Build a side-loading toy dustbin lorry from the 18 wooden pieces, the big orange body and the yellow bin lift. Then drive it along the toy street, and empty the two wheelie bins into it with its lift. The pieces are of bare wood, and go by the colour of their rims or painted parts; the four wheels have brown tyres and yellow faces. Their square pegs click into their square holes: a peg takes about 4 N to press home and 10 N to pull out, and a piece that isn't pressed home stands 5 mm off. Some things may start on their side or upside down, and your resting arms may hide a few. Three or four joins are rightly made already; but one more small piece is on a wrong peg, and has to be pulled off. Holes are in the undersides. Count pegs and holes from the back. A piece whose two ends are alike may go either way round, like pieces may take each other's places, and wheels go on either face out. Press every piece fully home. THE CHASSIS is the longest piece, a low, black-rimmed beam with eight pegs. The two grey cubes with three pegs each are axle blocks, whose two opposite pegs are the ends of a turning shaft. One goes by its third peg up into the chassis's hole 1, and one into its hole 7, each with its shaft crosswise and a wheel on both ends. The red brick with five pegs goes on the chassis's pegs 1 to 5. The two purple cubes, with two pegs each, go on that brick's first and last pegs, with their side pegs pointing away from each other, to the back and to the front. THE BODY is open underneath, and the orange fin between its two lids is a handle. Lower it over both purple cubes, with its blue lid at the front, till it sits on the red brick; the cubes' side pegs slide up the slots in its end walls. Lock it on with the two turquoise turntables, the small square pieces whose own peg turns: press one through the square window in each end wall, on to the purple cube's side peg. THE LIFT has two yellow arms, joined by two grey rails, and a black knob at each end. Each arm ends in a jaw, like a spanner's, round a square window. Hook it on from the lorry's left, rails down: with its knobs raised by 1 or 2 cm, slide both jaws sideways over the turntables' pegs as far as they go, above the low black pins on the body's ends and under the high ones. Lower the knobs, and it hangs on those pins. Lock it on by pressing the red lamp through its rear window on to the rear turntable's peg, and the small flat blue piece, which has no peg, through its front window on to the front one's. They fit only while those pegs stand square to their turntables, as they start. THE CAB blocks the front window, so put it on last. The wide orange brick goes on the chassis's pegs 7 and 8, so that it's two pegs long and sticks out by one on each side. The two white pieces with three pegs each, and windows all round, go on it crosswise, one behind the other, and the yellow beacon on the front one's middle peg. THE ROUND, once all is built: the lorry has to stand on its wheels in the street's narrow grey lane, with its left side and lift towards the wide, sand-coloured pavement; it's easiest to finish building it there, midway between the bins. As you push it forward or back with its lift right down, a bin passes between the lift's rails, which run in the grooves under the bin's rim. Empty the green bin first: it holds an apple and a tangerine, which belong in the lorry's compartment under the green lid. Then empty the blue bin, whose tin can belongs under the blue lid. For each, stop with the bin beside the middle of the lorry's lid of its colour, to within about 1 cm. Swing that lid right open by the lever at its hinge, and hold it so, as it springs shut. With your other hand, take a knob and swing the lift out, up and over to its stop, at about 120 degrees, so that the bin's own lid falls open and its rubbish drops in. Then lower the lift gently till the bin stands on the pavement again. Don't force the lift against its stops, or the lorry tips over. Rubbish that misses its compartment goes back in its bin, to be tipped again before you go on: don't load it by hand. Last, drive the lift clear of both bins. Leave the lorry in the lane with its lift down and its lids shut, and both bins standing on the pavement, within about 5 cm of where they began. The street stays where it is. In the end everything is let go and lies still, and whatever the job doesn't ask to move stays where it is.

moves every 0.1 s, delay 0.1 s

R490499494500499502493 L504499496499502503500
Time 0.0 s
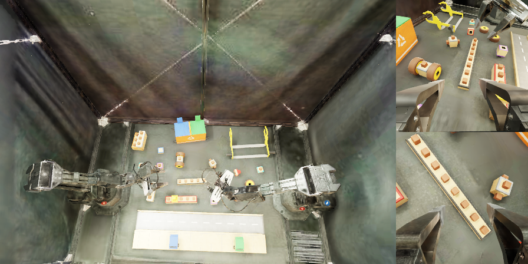C564 R512785321454575548553480582055 L458779323588542522472510595055

R481498488499499505493 L508499492497503506500
R469495481499499508484 L512494488496505508500
R462493475499498510487 L513491484496506510500
R464493476499497510493 L511491486496506510500
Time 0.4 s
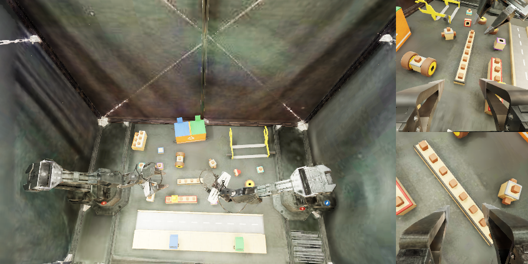C564 R505786318450573547554484582037 L459781319583554516475511596055

R463492476499497510485 L507489485496506510500
R461491476499497510486 L506486486497506511500
R460490476499497511493 L504485486497506510500
R460491474499497511486 L501485487499507510500
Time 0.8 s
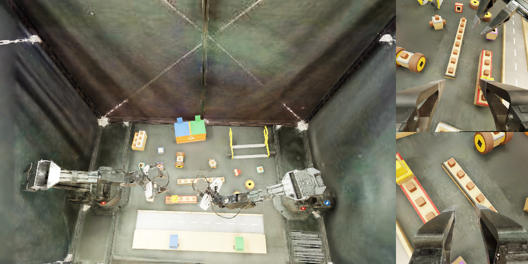C564 R493786311442567545554490584023 L460780314574567507479513597055

R459489474499497511486 L500483487500507510500
R461489475499497510493 L499483488501507510500
R464494476499498510490 L501487491506511507500
R465497477499498510491 L503490495510515503500
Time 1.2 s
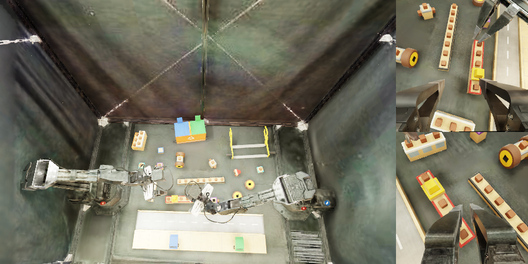C564 R481786304434562543553497585001 L458777309565576501487510599055

R476505483500498507500 L504493498513517501500
R486511489500499505500 L506493498513517501500
R493506492500499503500 L506493497513517501500
R495498495 L506493497513517501500
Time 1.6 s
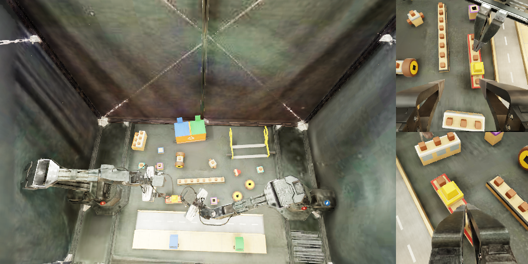C564 R476792301431559543552499585000 L458777309562579499509494599055

R495492495 L506493496513517501500
R496491495 L506492497513517500500
R496490495 L506493497513518500500
R496491494 L507492498513518500500
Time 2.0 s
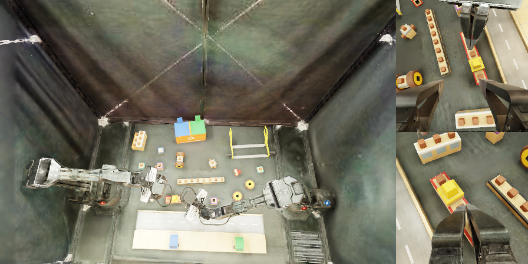C564 R476792301431559543552498586000 L458777307560580499531479593055

R496491495 L506493497513517500500
R496491494 L506492496512517500500
R496491495 L506493496512518500500
R496491495 L506493497512518500500
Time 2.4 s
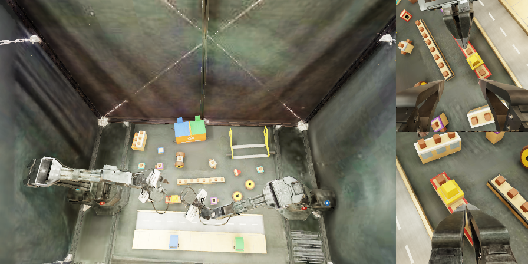C564 R476792301431559543552498586000 L458777307557582498551466579055

R496491495 L506493497512517500500
R496490495 L506493496512517500500
R496491495 L505493496512518500500
R496491495 L505494497512518501500
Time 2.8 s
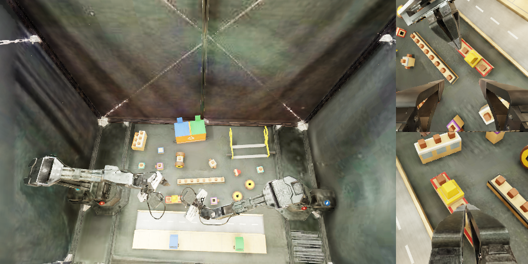C564 R476792301431559543552498586000 L459777306555583498568457560055

R497491495 L506493497511518500500
R496491496 L506493497511518500500
R496490494 L506492496511518500500
R496491496 L505493496511518500500
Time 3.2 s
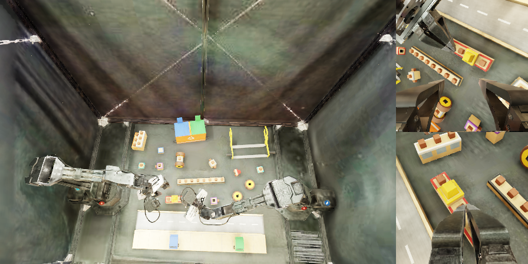C564 R476792301431559543552498586000 L459777305553585498580451536055

R496490495 L505494496511518500500
R496491494 L506493497511518500500
R496490494 L505494496510518501500
R496491495 L506493496510518501500
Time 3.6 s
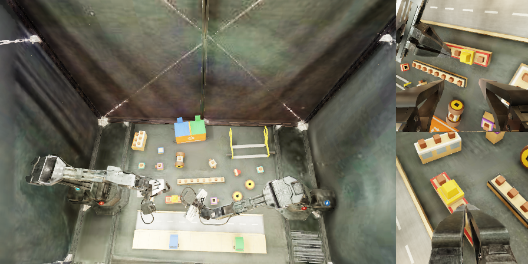C564 R476792301431559543552498586000 L459777304550587497586450509055

R496490495 L506493496510518500500
R495489494499499503500 L505494495510518500500
R496490496 L505494496510518500500
R496491496 L505493496510518500500
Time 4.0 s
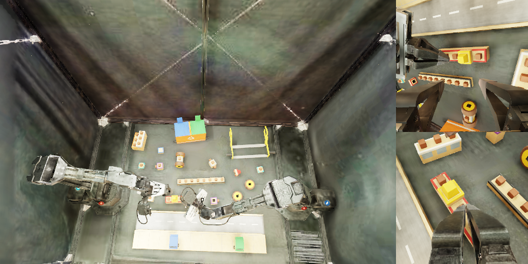C564 R476792301431558543551498586000 L459777303548588497586453482055

R497492496 L505494496510518501500
R497490495 L505494496510519500500
R497492496 L504494496510519500500
R497491496 L505493497510518500500
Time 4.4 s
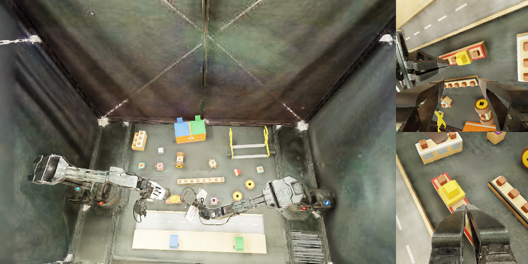C564 R476792300431558542551498586000 L459777302545589498580458456055

R497492497 L505495496510519501500
R497491495 L505495496509519501500
R497491496 L505494496509519501500
R497492496 L504494496509518501500
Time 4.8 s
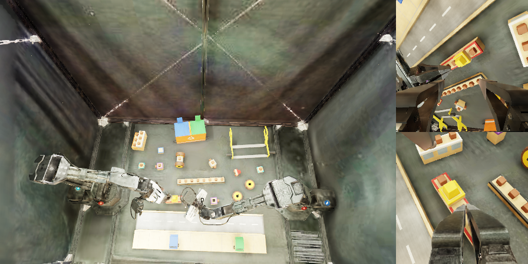C564 R476792300431558542551498586000 L460777302543590498567467433055

R497492496 L505493496509519500500
R497492496 L504495496509519501500
R497491496 L504495497509519501500
R497491496 L504494496509519501500
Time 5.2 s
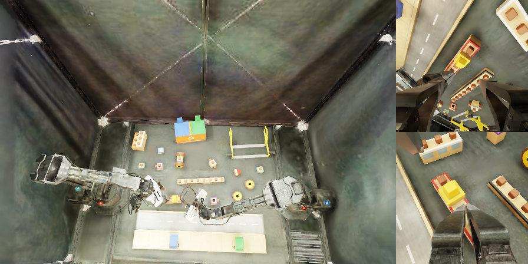C564 R476792300431558542551498586000 L460777301540592498549477416055

R497491495 L504493497509519500500
R497492495 L504494496509520500500
R497492496 L504495497509519501500
R497490496 L505494497508519501500
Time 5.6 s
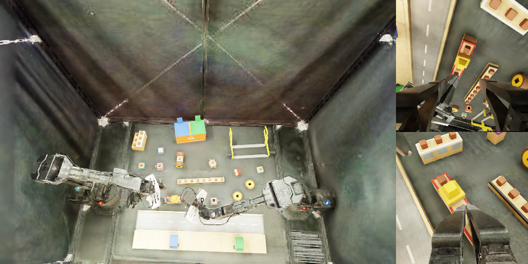C564 R476792300431558542551498586000 L460777300538592499527488405055

R497491495 L504494496508519501500
R497491496 L505494496508519501500
R497490496 L504505498506513500500
R498492496 L503514498503507500500
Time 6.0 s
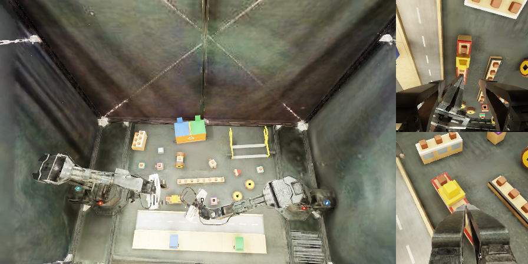C564 R476792300431558542551498586000 L461778299536593500506497400055

R497492496 L502517500502504500500
R497491496 L499518499502503501500
R498492496 L498512499
R497491497 L500509500
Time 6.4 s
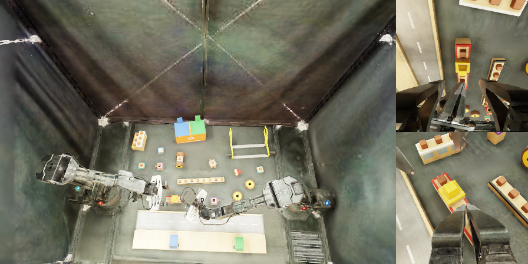C564 R476792300431558542551498586000 L462784299536593500503499400055

R497491496 L502508500
R497491495 L503508501
R497492496 L502507502
R497491496 L502507502
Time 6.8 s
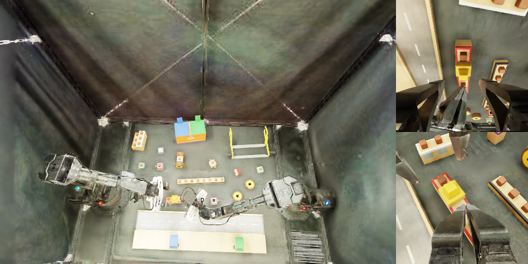C564 R476792300431558542551498586000 L463787299536593500502499400055

R497491496 L502507502
R497491496 L502504502
R497492496 L500502503
R497491496 L499501503
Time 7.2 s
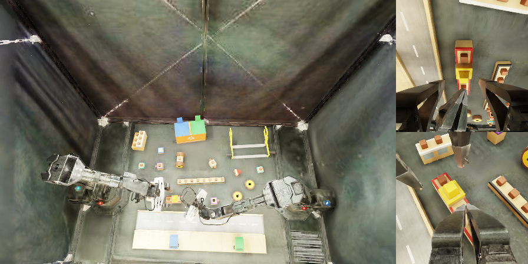C564 R476792300431558542551499586000 L463789299536593500502499400055

R497491497 L498500503
R497491496 L499499503
R497491495 L500499502
R497491496 L499500503
R497491497 L499500503
R497492496 L500498503
R497491495 L499499503
R497492496 L499500503
R497491497 L499499503
R497491498 L500499503
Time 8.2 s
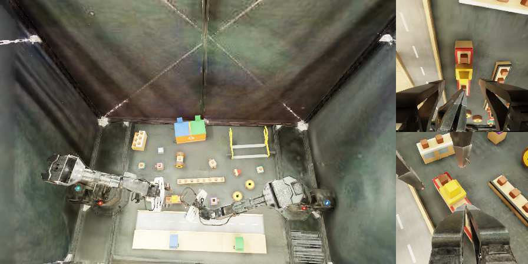C564 R476792300431558542551499586000 L463789299536593500502499400055

R498492497 L500498502
R498493498 L500498503
R497492498 L500499502
R497491498 L499499502
R498493498 L499499503
R497492498 L499499503
R497491498 L500498502
R498493497 L500499502
R498492497 L499499502
R497492497 L500499503
R498492498 L500499503
R498493498 L499499503
R498493497 L499498503
R495496498499501503500 L504505505500498500500
R491497497499501505500 L507513506
R494503497500500503500 L510514506
R496505498 L509512505
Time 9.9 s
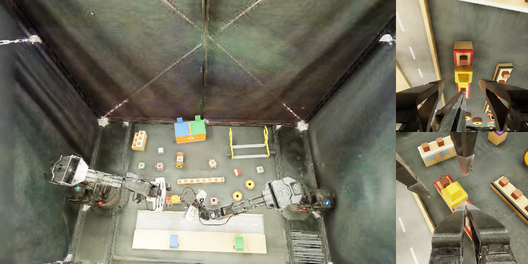C564 R474793300429557542552501585000 L465793299535594500503499400055

R500507497500500500500 L507512504
R504511498498501498500 L506511504
R506514498498501497500 L504507504
R508517497498500496500 L502502504
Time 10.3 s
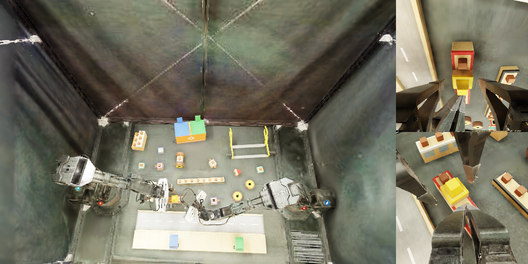C564 R474795300430557542552501585000 L467797299535594500502499400055

R508516499499501497500 L501499504
R509519498498501496500 L500499504500498499460
R511523498498501495500 L499499504500499499460
R512525498498500494500 L500498503500499499460
